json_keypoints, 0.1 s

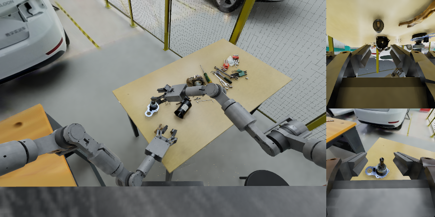R 689 37 166, 39 72 -57, 88 -47 0, 60. L 507 -48 75, 83 -45 -34, 47 88 0, 45. Base. Camera 108 -1 869, 57 0 -82, 0 -100 0
{"right": {"points": [642.5, -50.1, 234.4, 653.9, 55.6, 165.8, 724.3, 17.8, 165.8]}, "left": {"points": [407.5, 5.9, 115.4, 522.5, -18.9, 75.3, 491.6, -76.3, 75.1]}, "base": [0.0, 0.0, 0.000]}

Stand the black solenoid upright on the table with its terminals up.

{"right": {"points": [642.5, -50.1, 234.3, 652.9, 56.1, 165.8, 725.3, 17.3, 165.8]}, "left": {"points": [407.5, 6.0, 115.4, 522.8, -18.3, 75.2, 491.3, -76.7, 75.0]}, "base": [-0.7, -3.9, 0.019]}
